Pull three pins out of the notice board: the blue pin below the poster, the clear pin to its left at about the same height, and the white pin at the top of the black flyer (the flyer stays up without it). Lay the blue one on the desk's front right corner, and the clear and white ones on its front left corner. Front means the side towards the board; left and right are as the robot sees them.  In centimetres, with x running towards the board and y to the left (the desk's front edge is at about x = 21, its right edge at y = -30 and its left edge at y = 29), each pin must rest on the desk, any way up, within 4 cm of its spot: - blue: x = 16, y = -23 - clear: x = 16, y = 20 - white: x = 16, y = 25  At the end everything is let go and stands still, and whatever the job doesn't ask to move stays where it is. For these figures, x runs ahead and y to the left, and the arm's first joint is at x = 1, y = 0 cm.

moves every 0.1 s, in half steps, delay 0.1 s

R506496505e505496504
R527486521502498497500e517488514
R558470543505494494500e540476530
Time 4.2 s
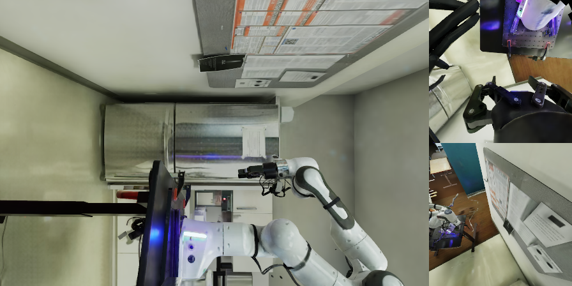C679 R714481123500599487426509567088e618376071

R596452576509490489500e567462551
R631440612511484486500e600450574
R658436646514480486500e629444598
R678438677515476484500e656446619
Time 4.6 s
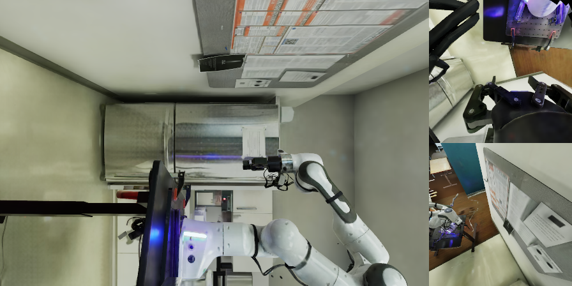C679 R725473132508599492424511564088e624373075

R692448706518474484500e676456635
R645472658512480492500e641470609
R648482674513478490500e649486615
R656486696517476488500e652502621
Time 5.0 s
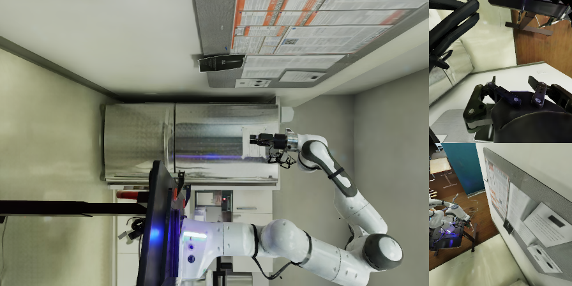C679 R750465159518598502419514557088e644368091

R667484730524472483500e662520631
R629492679517478488500e627520603
R625506683517478488500e629536605
R623510687520478488500e627548603
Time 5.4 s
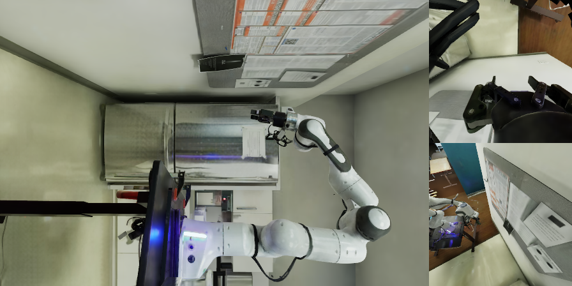C679 R766463183525596513414515550088e660369104

R623512702524478486500e628560606
R614518698526480487500e622570604
R599522678523482487500e608572593
R582522644520486491500e587566577
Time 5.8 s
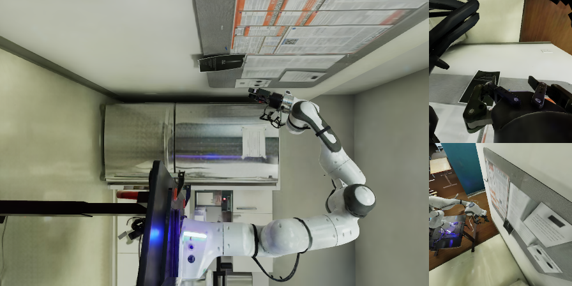C679 R780465209529592526411516543088e675375117

R562512603513490493500e562552554
R543500565509492495500e539534534
R529492538507494495500
R519486525505496497500
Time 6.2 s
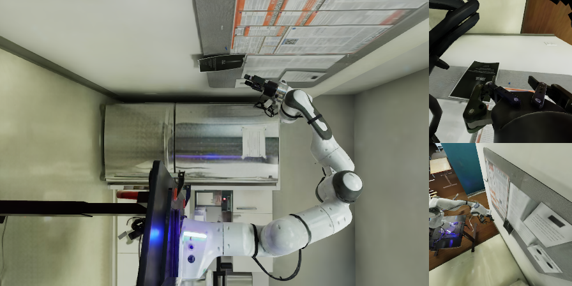C679 R788469222530590532410516541088e684381124

R514486518505496497500
R510490516
R509492515
R508494512
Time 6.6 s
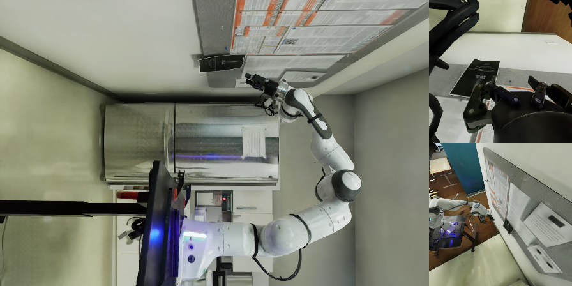C679 R789467223531589533410516540088e684382125

R505498509
R503500505
hold
hold
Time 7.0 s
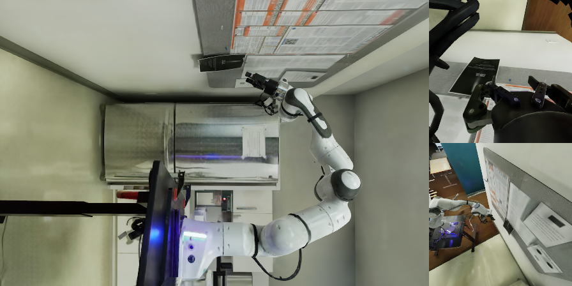C679 R790467224531589534410516539088e685382125

hold
hold
hold
R507508526499500502460
R515518552499500502460
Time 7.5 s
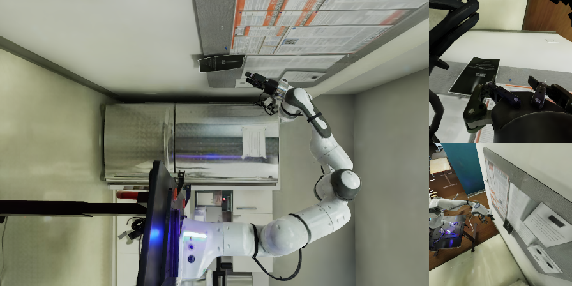C679 R790467225531588535409517539086e685383126

R520526572499500502460
R525534584499502502460
R528538586496504502460
R529534579496506502469
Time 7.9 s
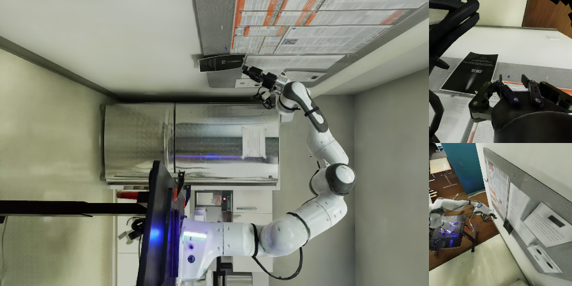C679 R791470235531588537409516538052e689388131

R526524557494506501478
R525518545494506501487
R525514536493506499500
R524512531492506501500
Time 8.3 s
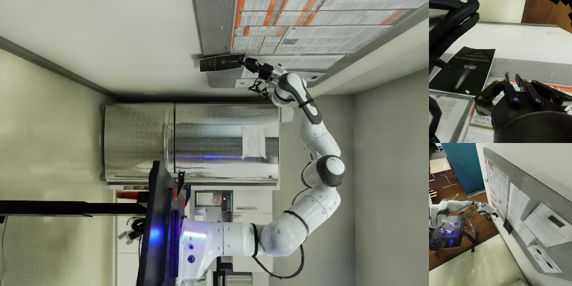C679 R794474245530588538409515537025e693396137

R519510528493506499500
R517510524493506499500
R515510517493506499500
R514508514493506499500
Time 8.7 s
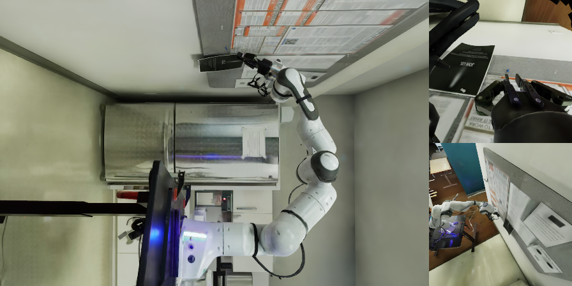C679 R796475250530588538408515537025e695401141

R513508513493508499500
R511508512493508499500
R511506509492508501500
R509504502492506501500
